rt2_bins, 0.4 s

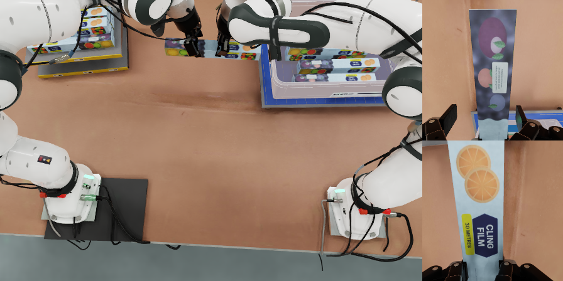R 444 5 271, -2 24 -97, -100 -1 2, 37. L 434 70 296, -1 -27 -96, 100 0 -1, 80. Camera -196 -1 1142, 33 1 -94, 5 -100 0

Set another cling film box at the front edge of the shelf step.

0 128 128 128 128 128 128 255 128 122 122 129 128 127 27
